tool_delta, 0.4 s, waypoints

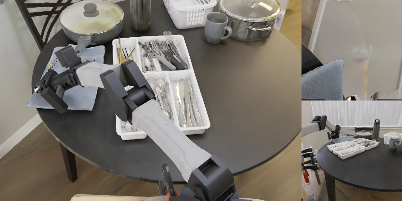R -380 776 838, -87 50 2, -50 -87 5, 14. Camera 819, 0 71 70, 100 0 0

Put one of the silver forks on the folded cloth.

R499502500500500500486
